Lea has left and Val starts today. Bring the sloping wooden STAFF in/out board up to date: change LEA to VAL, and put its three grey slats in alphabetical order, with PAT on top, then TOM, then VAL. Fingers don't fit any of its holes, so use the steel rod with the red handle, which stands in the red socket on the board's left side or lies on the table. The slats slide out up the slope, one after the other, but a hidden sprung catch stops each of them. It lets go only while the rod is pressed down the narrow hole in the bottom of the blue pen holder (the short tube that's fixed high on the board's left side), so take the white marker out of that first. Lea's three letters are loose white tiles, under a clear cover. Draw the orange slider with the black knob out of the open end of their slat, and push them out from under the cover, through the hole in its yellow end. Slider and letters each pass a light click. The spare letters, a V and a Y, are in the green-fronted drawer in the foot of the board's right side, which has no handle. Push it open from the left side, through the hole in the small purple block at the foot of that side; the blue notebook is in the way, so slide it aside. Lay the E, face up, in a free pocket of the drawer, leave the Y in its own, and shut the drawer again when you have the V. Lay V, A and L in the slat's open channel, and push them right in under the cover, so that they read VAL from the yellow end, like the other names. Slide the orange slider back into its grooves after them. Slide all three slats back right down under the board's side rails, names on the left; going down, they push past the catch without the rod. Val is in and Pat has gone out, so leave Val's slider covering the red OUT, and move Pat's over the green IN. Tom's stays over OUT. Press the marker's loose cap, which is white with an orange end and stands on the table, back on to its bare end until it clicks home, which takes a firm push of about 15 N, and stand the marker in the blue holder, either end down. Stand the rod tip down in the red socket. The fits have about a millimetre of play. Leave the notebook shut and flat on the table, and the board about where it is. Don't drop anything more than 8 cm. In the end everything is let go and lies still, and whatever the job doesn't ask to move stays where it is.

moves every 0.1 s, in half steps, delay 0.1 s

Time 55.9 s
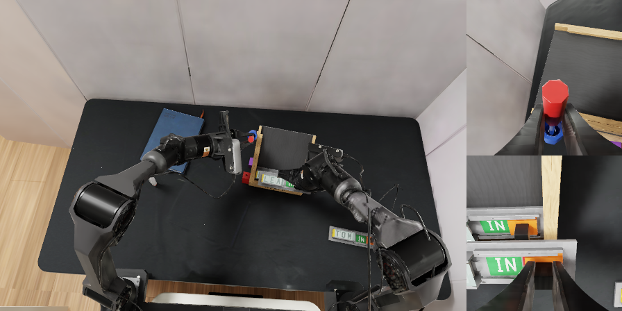C565 R550724321500600510597502476013 L518702354583540539510559420014

R458580378464500510490 L494508504
R460582384466500510490 L494508504
R470586419476500507490 L494508504
R479586451486500505490 L494508504
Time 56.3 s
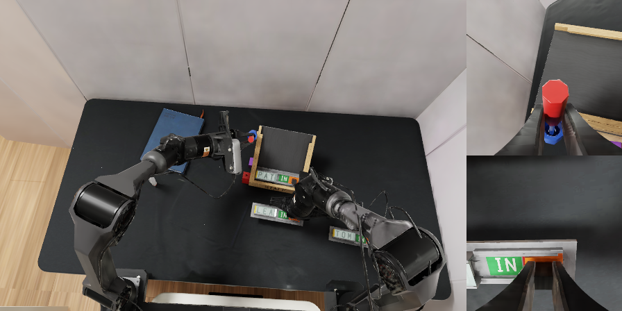C565 R545736303497599490597501475013 L518702354583540539510559420014

R487566479 L494508504
R489546491 L494508504
R492526492 L494508504
R493514490 L494508504
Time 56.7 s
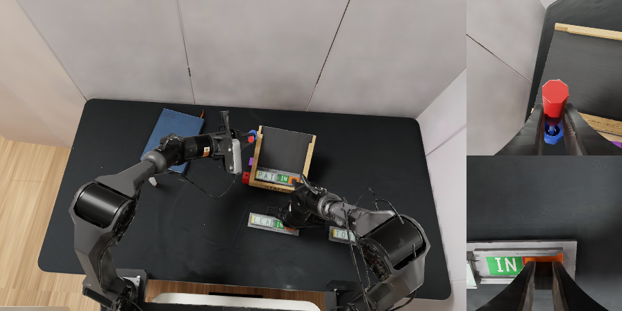C565 R544744302496599489597501475013 L518702354583540539510559420014

R495510488 L494508504
R495510486 L494508504
R495508486 L494508504
R495508486 L494508504
